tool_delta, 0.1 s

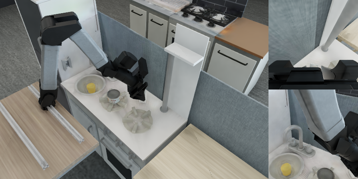R 35 756 732, 76 65 5, 7 -1 -100, 57. Camera 796, 0 70 71, 100 0 0

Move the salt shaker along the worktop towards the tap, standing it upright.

R505497501502502500501
